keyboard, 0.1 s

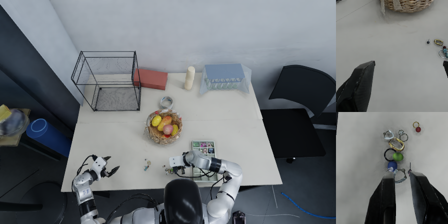R 61 994 209, -45 89 -9, -13 3 99, 13. L -257 911 215, 58 50 64, 74 -1 -67, 63. Camera 1056, 1 88 48, 100 -1 0

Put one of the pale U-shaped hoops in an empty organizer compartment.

R> d15 s1 x13
